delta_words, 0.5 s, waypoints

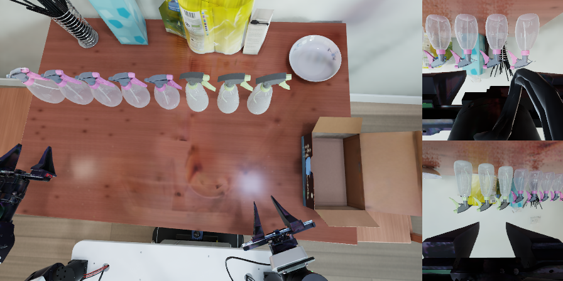R 100 530 -58, -32 21 93, -95 0 -32, 43. L -526 538 83, 9 26 96, -100 0 10, 87. Camera 713, -6 98 19, 100 6 0

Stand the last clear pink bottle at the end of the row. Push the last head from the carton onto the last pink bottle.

R open 1 L right 2 up 3 near 9 tipaway 0 open 1
